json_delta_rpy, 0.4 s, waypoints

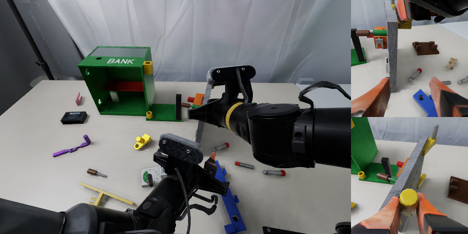R 294 -115 216, 84 8 -54, 9 -100 -2, 20. L 200 -72 150, 81 -49 -33, -49 -87 8, 50. Camera -14 -12 481, 72 0 -70, 0 -100 0

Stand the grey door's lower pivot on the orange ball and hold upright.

{"right": {"position": {"x": 0.0, "y": 0.0, "z": 0.1}, "rotation": {"roll": 0.1, "pitch": 0.0, "yaw": 0.0}, "grip": 0.00}, "left": {"position": {"x": 58.5, "y": 0.3, "z": -61.0}, "rotation": {"roll": 5.4, "pitch": -1.9, "yaw": 12.5}}}
